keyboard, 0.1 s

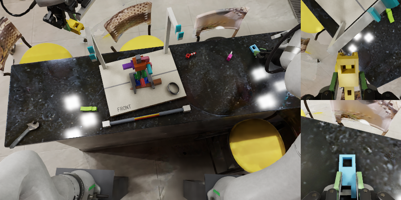R 515 899 550, -29 71 64, 91 0 41, 21. L -266 560 456, -5 100 4, -43 1 -90, 30. Camera 917, -1 95 32, 100 1 0

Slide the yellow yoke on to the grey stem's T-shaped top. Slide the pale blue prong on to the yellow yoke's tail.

R> x21 L> d7 f1 w3 e2 x30
